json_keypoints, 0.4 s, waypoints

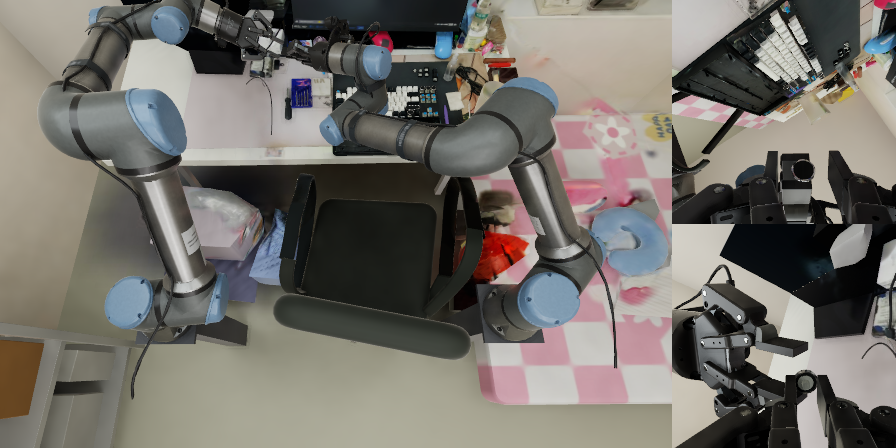R 699 142 261, 49 81 -34, 26 -51 -82, 16. L 715 172 262, -7 -87 -48, 83 -32 46, 35. Camera -144 1 1058, 37 1 -93, 0 -100 -1
{"right": {"points": [641.2, 45.8, 301.8, 694.7, 151.6, 275.8, 704.2, 133.3, 246.0]}, "left": {"points": [724.0, 276.6, 319.3, 737.9, 162.8, 274.3, 692.3, 180.5, 249.2]}}

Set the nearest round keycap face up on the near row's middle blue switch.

{"right": {"points": [641.3, 45.6, 301.9, 694.8, 151.3, 275.7, 704.2, 133.2, 246.4]}, "left": {"points": [724.8, 266.8, 314.3, 733.8, 154.6, 267.2, 696.8, 168.8, 247.1]}}
